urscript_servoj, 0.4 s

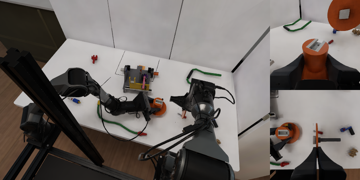R joints -2 66 -40 1 47 -2, 242 -312 173, 34 0 -94, -2 -100 0, 3. L joints -59 138 -66 2 -53 2, 284 -182 50, 46 -85 -26, -88 -48 0, 48. Camera -159 -195 799, 55 16 -82, 29 -96 0
servoj([-0.0385, 1.1450, -0.6954, 0.0171, 0.8216, -0.0280]) # right
rq_move(246) # right
servoj([-1.0217, 2.4112, -1.1458, 0.0314, -0.9274, 0.0269]) # left
rq_move(133) # left

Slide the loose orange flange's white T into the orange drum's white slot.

rq_move(255) # right
servoj([-1.0217, 2.2759, -1.1115, 0.0340, -0.8275, 0.0260]) # left
rq_move(247) # left
